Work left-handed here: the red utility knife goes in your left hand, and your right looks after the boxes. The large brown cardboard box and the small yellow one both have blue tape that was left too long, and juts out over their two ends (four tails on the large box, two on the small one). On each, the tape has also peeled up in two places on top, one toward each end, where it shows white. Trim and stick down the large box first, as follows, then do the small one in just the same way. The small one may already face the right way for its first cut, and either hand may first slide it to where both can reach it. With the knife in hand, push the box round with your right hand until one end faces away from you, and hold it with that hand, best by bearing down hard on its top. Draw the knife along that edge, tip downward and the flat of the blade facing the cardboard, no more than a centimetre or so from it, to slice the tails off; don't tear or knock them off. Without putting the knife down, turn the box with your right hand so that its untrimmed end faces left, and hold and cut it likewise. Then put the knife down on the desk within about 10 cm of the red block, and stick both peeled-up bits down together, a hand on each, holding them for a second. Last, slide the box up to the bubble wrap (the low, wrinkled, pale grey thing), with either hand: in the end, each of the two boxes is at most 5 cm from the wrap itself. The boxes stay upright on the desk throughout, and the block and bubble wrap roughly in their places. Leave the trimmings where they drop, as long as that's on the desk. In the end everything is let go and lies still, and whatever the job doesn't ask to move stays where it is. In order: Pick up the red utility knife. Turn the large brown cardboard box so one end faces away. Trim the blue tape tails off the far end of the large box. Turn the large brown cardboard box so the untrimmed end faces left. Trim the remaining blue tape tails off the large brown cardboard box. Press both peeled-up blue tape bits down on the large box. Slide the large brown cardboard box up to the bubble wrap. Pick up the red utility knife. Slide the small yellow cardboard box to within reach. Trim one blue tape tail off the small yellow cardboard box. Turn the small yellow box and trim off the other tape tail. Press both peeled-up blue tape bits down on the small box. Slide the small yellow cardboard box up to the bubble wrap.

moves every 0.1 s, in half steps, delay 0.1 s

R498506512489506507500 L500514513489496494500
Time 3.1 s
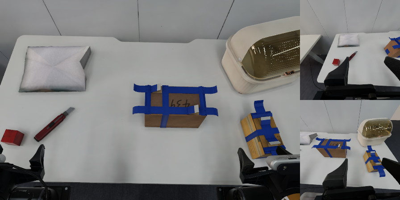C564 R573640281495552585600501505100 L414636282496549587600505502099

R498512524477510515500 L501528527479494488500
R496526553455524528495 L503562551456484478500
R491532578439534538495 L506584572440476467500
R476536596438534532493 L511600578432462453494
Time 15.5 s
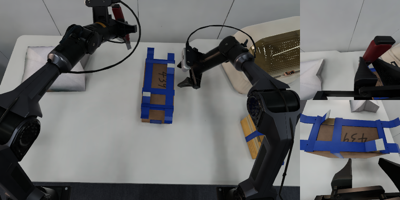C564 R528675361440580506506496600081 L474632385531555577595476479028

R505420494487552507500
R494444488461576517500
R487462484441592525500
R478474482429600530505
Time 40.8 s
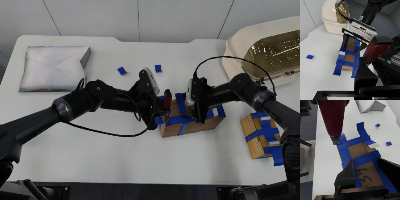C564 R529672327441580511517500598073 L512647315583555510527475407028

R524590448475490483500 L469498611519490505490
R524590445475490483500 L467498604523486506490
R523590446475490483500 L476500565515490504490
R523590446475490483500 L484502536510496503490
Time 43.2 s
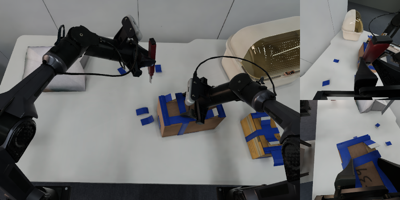C564 R529672327441580511518500598073 L500633351582555519533484407028

R523590446475490483500 L491500495
R524590445475490483500 L492504494
R524590445475490483500 L494506495
R524590448475490483500 L494504495
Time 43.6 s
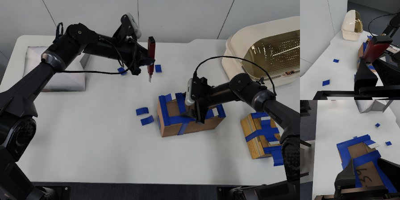C564 R529672327441580511518500598073 L499632351582555518532483407028

R524590445475490483500 L495504496
R523590446475490483500 L497502497
R523590446475490483500
R524590445475490483500
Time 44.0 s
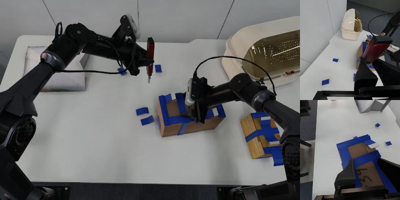C564 R529672327441580511518500598073 L499633350582555517531482407028

R526590446475490483500
R522580451479492485500 L483512502502498507490
R517572457480492486500 L469524503503496515490
R512550469486494491500 L431550506506492531490
R504526483493496497500 L401566505509490543490
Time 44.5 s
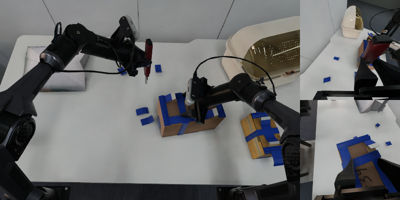C564 R529672327441580511518500598073 L496636351579559517532484407028

R500504490496498499500 L373574501511488550490
R495484496497500503500 L361578500514488555490
R496458499 L353574497515490558490
R497432500499502502500 L350572495513492560490
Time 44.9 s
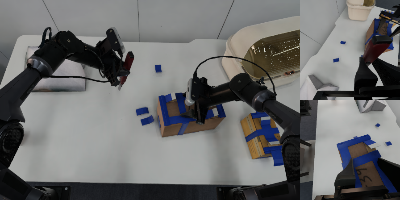C564 R529671327441580511517500598073 L476649349558578522538498408028

R519422495498520499484 L348566488512494558490
R544428487495536493484 L347564482510496557490
R584454478490566487460 L348562478507498558490
R617476473487590484465 L348558475506502559490
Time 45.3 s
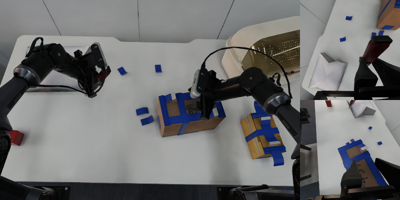C564 R533658327444581519530498595051 L451661346529592526538514408028

R618500475484592487463 L347558469503506559490
R606514483488584490479 L348556465502508558490
R569514491492556494487 L352558460496512556490
R541512497495534496500 L353558459493516556490
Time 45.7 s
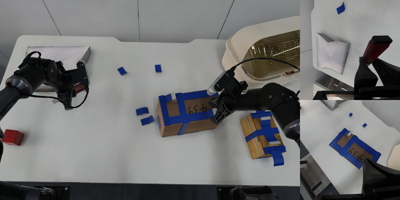C564 R551656322463586535570501571002 L426672339499597523528523407028

R519508502500516497500 L356560455486522556490
R509506502501508498500 L358564452482526555490
R506506502 L362572448474530551490
R503506503 L366580443469532547490
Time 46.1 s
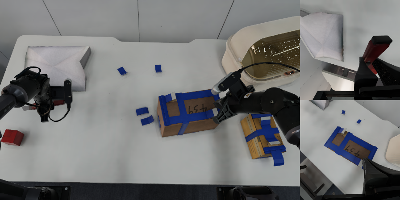C564 R554656322467587537576501565000 L402681331472595516511520403028

R503506503 L388582448469532539490
R503504503 L406584455470532530490
R503504503 L440584469479524519490
L467584481487518510490
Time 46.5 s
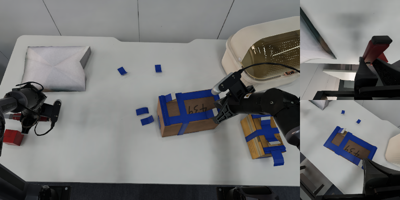C564 R554657322468587538577500564000 L383694322454588506493503400028

L489572491495510503490
L499560494497506500490
L504540495
L503528493
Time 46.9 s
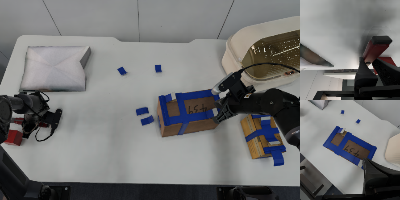C564 R554657322468587538577500564000 L380705322451587506489500401028

L505516491497504497515
L506512489497504497515
L506510489497504497512
L506510489
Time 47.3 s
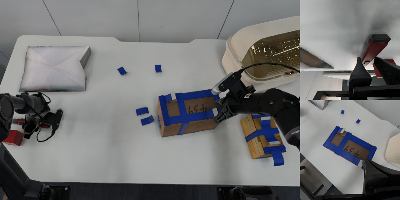C564 R554657322468587538577500564000 L379707322451587506489501401041

L506510489
L506510487
L505508491497502497518
L502504494498502499518
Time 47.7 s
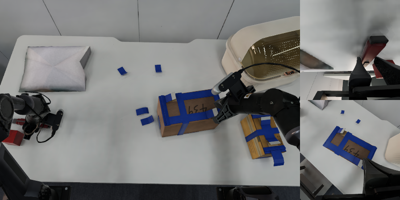C564 R554657322468587538577500564000 L380707321451587506488500401046

L501502498500502500508
hold
hold
hold
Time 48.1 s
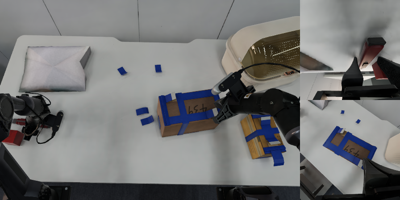C564 R554657322468587538577500564000 L380708321452587506487500401058

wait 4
L501488498
L501476498
L509450505503498500500
L516426513507496501500
L543416530520490498495
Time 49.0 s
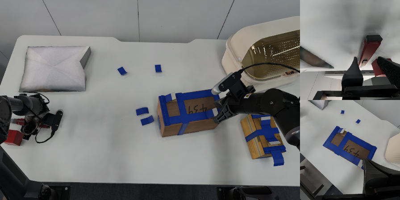C564 R554657322468587538577500564000 L381704321452588507487501401058

L571414549532486495495
L602420567544482490492
L620424574552478483494
L631428573554476477492
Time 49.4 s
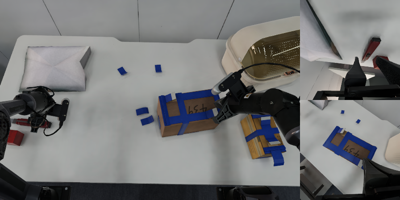C564 R554657322468587538577500564000 L393692329455587519493518402051

L637428569553474473494
L643430562549472468492
L645432556547472464494
L650434547544472458492
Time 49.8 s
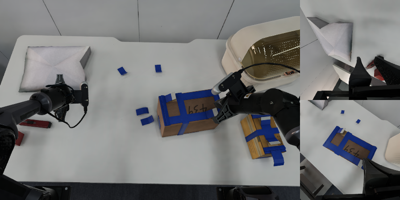C564 R554657322468587538577500564000 L416683340464585539509544411040

L652436541539472455494
L654438532535472451492
L656440526530472450494
L658446517526472449492
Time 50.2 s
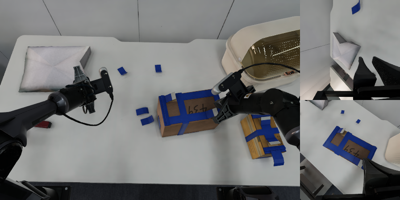C564 R554657322468587538577500564000 L442674346478582553533557425030

L659452510522472448494
L661456501517472444492
L660458496512470443494
L661460486508470442492
